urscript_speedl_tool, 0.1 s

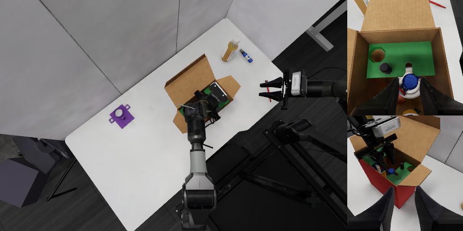R 342 621 223, -86 49 15, 17 -1 99, 29. L 172 734 202, 45 82 35, 60 2 -80, 29. Camera 948, 1 98 20, 100 -1 0

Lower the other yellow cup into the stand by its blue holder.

speedl(in_tool([0.000, 0.000, 0.000, 0.00, 0.00, 0.00]), a=5) # right
rq_move(184) # right
speedl(in_tool([-0.001, 0.002, 0.004, 0.00, 0.00, 0.00]), a=5) # left
rq_move(185) # left
